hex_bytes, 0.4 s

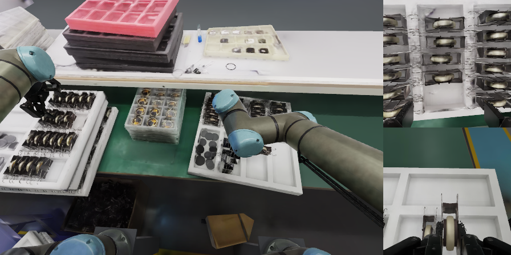R 258 634 293, 56 82 -11, -19 0 -98, 21. L -521 502 413, 4 99 9, 12 -10 99, 88. Camera 753, -2 85 53, 100 3 0

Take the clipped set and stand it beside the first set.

7BD7FE8647F880380BFFD8CF8078228A487078C000
